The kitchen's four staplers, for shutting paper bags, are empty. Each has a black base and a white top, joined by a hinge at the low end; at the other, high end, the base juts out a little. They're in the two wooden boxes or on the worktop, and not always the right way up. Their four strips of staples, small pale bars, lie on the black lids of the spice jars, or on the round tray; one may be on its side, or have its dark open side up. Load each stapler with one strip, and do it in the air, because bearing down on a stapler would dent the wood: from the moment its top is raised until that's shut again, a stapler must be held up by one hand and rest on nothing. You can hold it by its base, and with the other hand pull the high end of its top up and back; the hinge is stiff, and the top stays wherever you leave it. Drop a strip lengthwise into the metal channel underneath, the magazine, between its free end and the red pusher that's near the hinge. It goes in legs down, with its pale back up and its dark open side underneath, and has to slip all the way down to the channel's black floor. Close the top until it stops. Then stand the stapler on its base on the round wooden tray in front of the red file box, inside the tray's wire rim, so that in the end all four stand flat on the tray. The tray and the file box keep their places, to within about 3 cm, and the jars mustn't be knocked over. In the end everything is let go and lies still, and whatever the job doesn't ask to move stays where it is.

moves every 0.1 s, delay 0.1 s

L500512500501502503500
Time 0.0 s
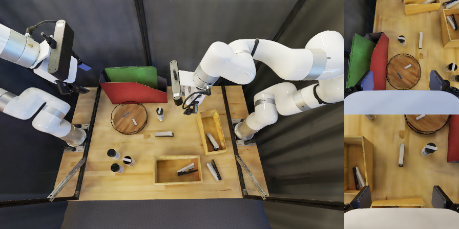C565 R515653332472596496508498400089e639603329 L423620340548586516493485599089e302618341

L500524500502505507500
L499542501503508512495
L499555502504511515495
L499565502504512518493
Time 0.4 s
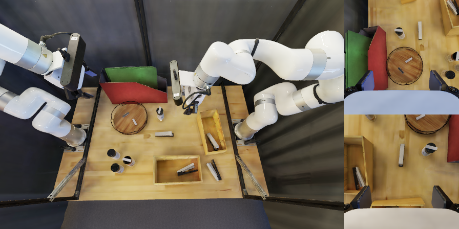C565 R515653332472596496508498400089e639603329 L423635340536592515509480598085e304617343

L499567503505512519495
L499568503505512519494
L498568502504512519500
L497569502505513520494
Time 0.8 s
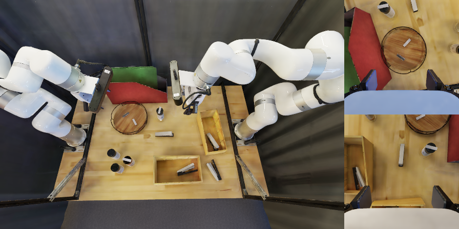C565 R515653332472596496508498400089e639603329 L423663341514598517533479592078e311614345

L497569502505513520495
L497568502505512519493
L497568503505512519495
L496568503506512520494
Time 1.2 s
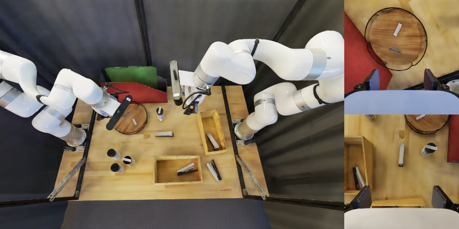C565 R515653332472596496508498400089e639603329 L423691341492597524556485581071e327606342

L495568504506512521500
L495563504506511519494
L494559506506510517500
L495543505504508513500
